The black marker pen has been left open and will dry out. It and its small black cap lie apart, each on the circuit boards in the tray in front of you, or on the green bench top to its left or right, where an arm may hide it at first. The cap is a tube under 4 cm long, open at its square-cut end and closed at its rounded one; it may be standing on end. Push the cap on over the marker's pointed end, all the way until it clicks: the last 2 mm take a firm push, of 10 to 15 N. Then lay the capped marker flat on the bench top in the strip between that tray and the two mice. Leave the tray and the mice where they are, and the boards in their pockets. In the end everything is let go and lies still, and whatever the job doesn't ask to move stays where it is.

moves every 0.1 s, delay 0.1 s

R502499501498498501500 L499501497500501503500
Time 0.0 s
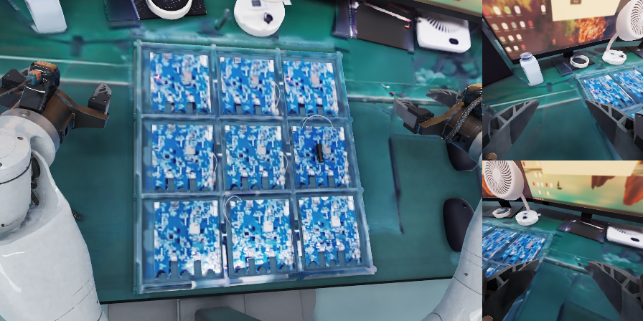C569 R621658336472561574594502534079e617649220 L468658327513560579598502482079e493650211

R504498502496496502500 L499501495499503505500
R509495506493492503500 L497503490498506510500
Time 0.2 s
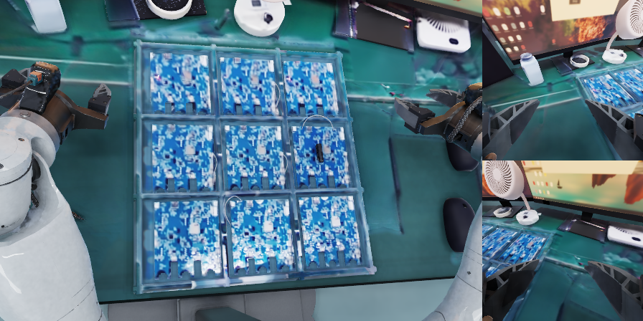C569 R622657336469563572593504536079e621648223 L467658326513561579598505480079e491649210

R512493508491488505500 L497503486497509514500
R517491510490487505500 L497505482496510515500e485496486
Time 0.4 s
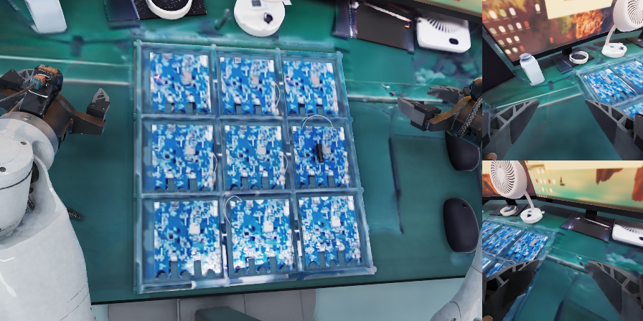C569 R622657337463565566590509542079e627646226 L467658324512562577596511476079e489649208

R517491510489486506500 L497505482496511516500e486495487
R516491510490486507500 L496504483496511515500
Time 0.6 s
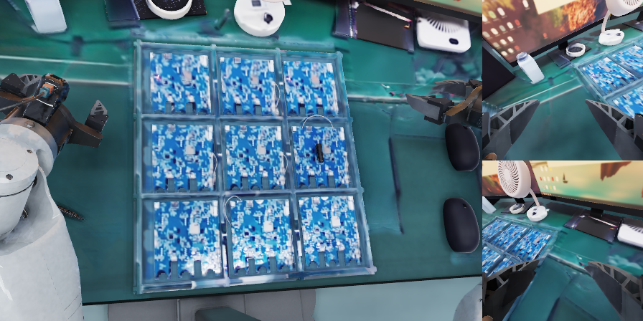C569 R625655339454568557585516550079e637640233 L466659321510566574592521468079e486648205

R516492511491486507500 L496504482496511516500
R512494510492485508500e534458532 L496504481496512516500
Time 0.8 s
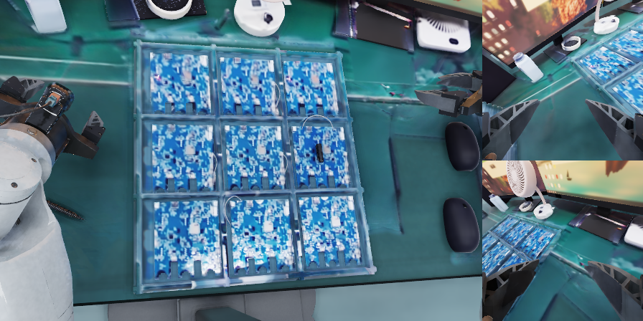C569 R628654341442569543576526559079e646631242 L465660317507570571585533459079e481645201

R509493509493485509500e535450530 L497505481495512515500
R506501506493487507500 L496505482495512515500
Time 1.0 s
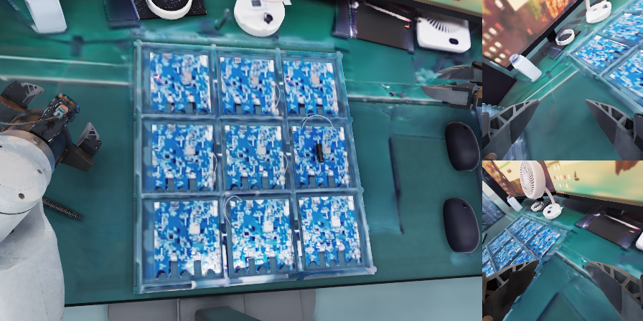C569 R628652342434567535568533565079e651625247 L464660314506573569579538452079e478644198

R500505505493487507500 L497505482495513515500
R483508498494490505500 L496505482495512514500e473481485
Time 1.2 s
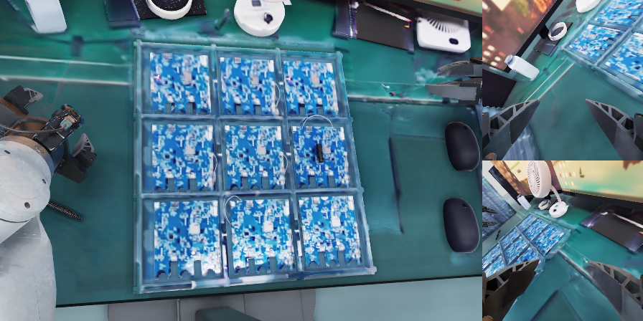C569 R628653343427564525559540570079e655617252 L464661310504576565570544444079e473641195

R479513493495495499500 L496505483495511512500e473479486
R477510494498496500500 L498504488496508509500
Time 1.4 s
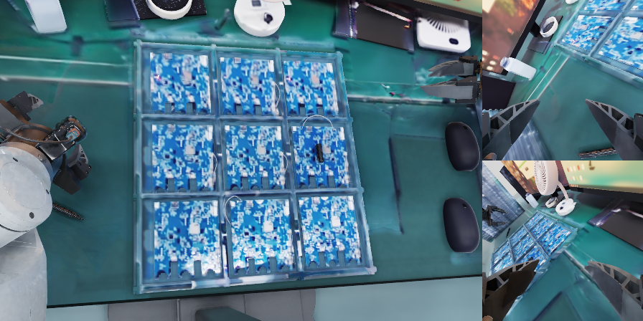C569 R625654342425563518554544571079e655613256 L463662307502578562561548437079e468637192

R476511491497500497500e508499488 L498503490497508508500
R473511487496503493500e513499479 L498503488496509509500
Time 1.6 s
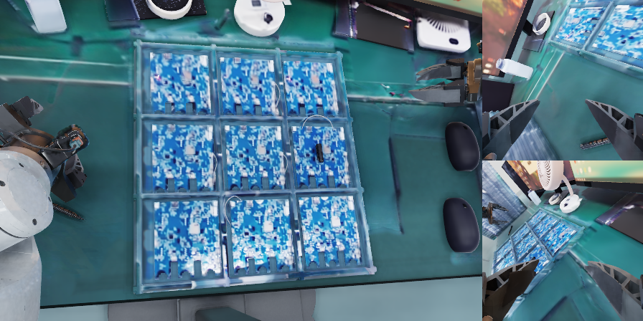C569 R618656341425563517554546571079e656614254 L463662304501580560552551431079e464634190

R473516481496502490500 L497503487496509509500
R471513481496504490500 L497503487496510509500e480479492
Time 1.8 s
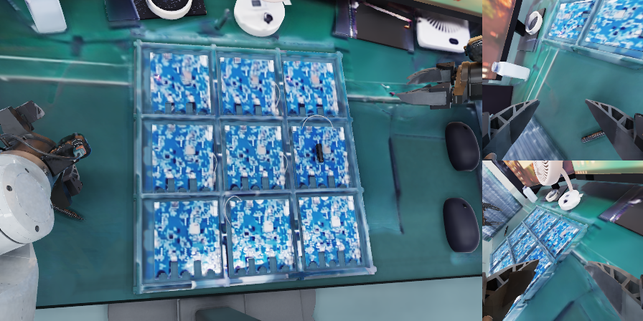C569 R615658338429568516558544569079e658614251 L462663302500582558546551427079e462632189

R471509480495507489500 L496503486495510510500e478476492
R476506483496506492500 L496503488496509509500
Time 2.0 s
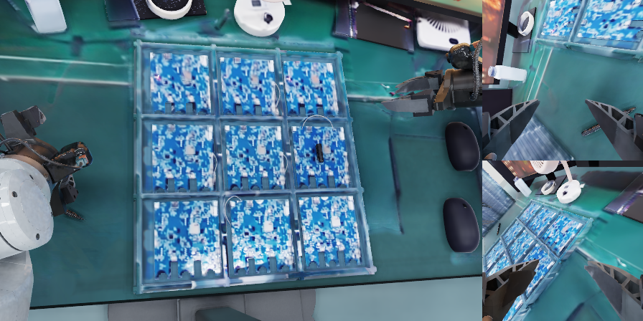C569 R609660335435574517564542564079e659615247 L462663300499583555537552423079e459628187

R480509479495506489500 L497503486495510509500
R479509478494509485500 L495504483494512511500
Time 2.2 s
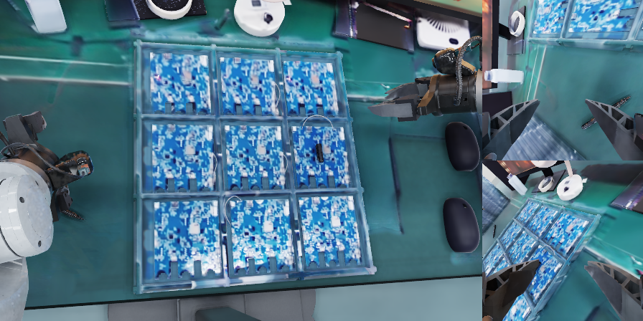C569 R603662331440578519570540559079e664608245 L461664296497586552526551418079e455624185

R485505482495506488500e513462505 L497502489496508507500e486481496
R484505478494509487500e508472506 L497503489496509507500e485478497
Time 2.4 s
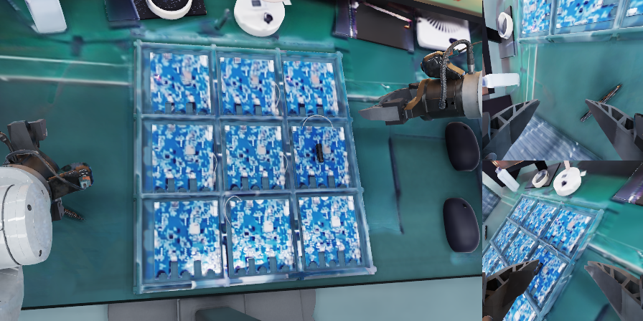C569 R600662329445582519575537555079e666602246 L460664294495587550519549415079e453621185

R482503479495511485500 L495503485494513510500
R476501477495512485500 L495504481493514511500
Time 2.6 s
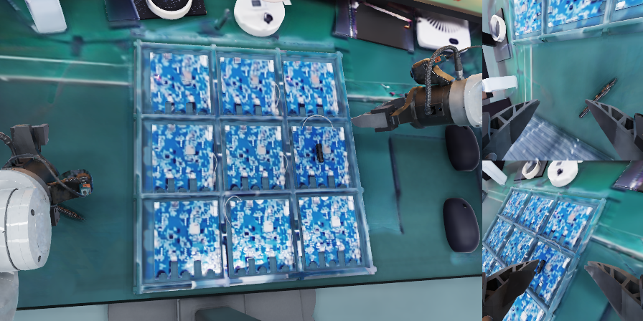C569 R597664324456588520583531546079e667598247 L460665291494589546506546412079e450616183

R473502474495513484500 L495504482493514511500
R473501473495514483500e489500524 L496504482493514511500e487476498
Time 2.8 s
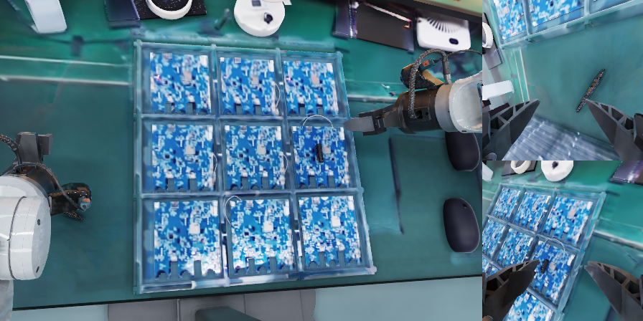C569 R593664321465591522589525538079e666598250 L459666287491590542493542409079e448612183

R475501473495513484500e487500527 L496503485493513509500e487476500
R481499478496509488500e488500523 L497503488495510506500
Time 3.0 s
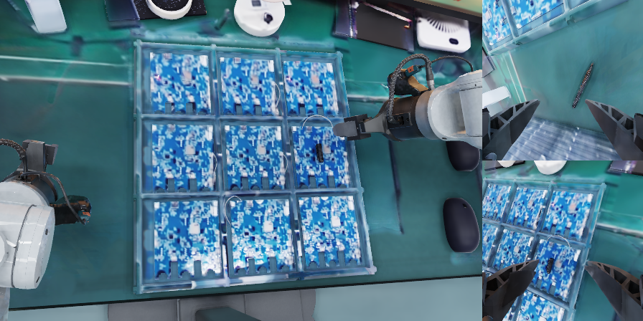C569 R589665316478595521595516526079e664598254 L458667284489592538482536409079e446608182

R485498486498505492500 L497502490496507505500
R491499492500505493500 L498502491496506505500
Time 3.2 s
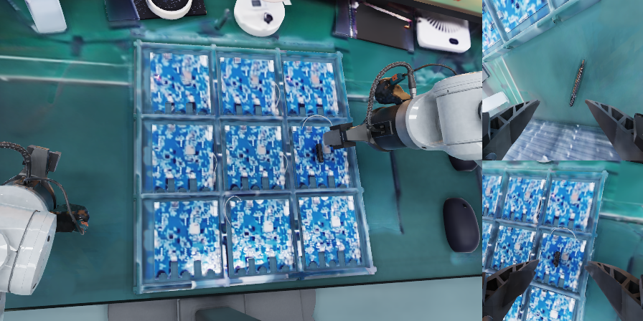C569 R586665313483596521597512523079e662599257 L458667283488592537477534409079e445606182

R491499492500504495500 L499501493497506504500e493486502
R493499493499503496500 L499501494497505503500e493485501
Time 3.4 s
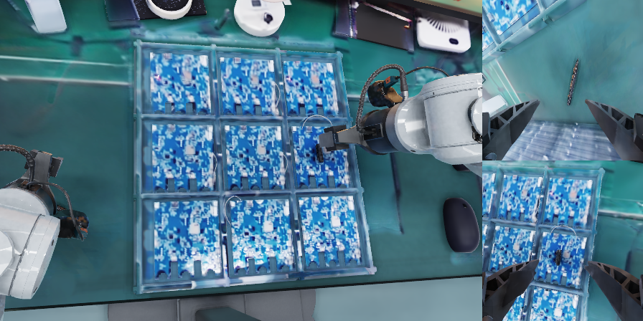C569 R584664311489597521598507519079e659600260 L457667281487593535471530409079e444604182

R495499495499503497500e495491511 L498502495498504503500
R496500497500502498500e497488510 L499501497498503502500
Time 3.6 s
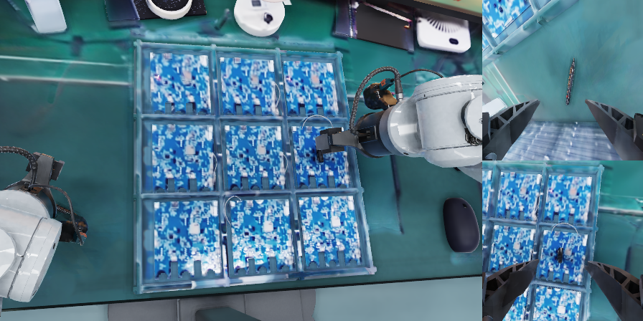C569 R583665310492598520599504516079e658599262 L457668280486593534468528409079e443602182

R496499498501501498500 L500501497498503501500
R494499496500502498500 L499500497499503502500
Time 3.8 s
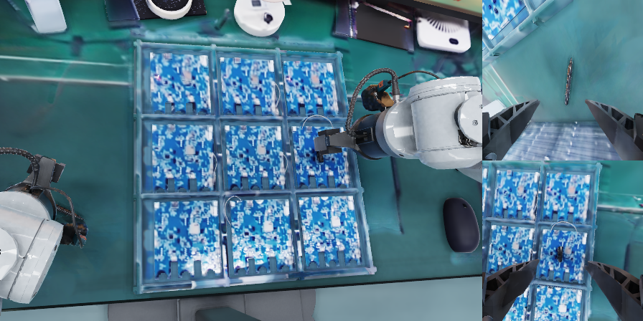C569 R583665309494598521599503515079e658597263 L457668280486593533467527410079e443601182

R496499496499502497500 L498501496499503502500e496489500
R497499497500502497500e495488510 L499501496498503501500e495488501
